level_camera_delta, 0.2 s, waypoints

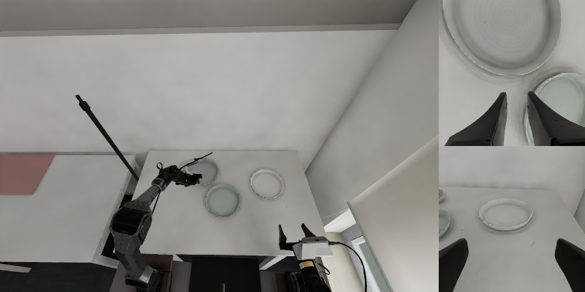R 283 773 209, -4 25 97, 100 0 4, 88. L -143 830 458, 37 88 28, 92 -40 4, 19. Camera 921, -2 76 65, 100 2 0

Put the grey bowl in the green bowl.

R500500500 L469498530499492501501
